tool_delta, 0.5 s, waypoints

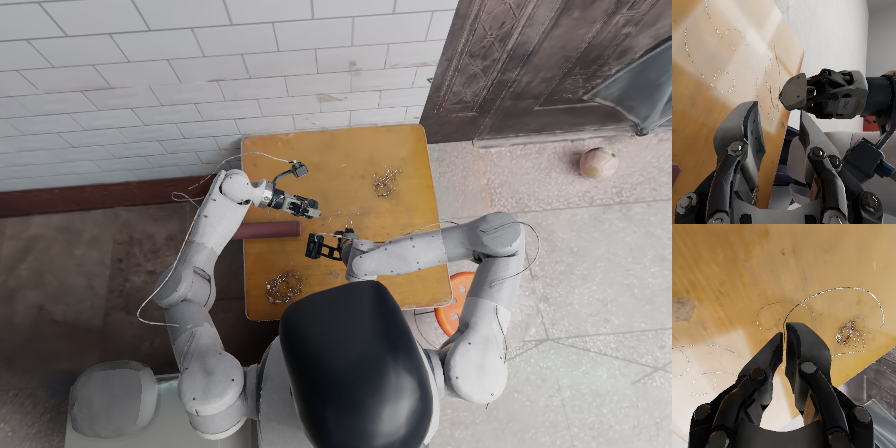R 3 1176 330, -23 84 50, 20 -46 87, 1. L -69 1110 391, 89 43 -16, 28 -79 -54, 30. Camera 1327, -1 95 30, 100 1 0

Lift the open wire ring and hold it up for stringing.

R510514495495508490499 L500500500500500500499
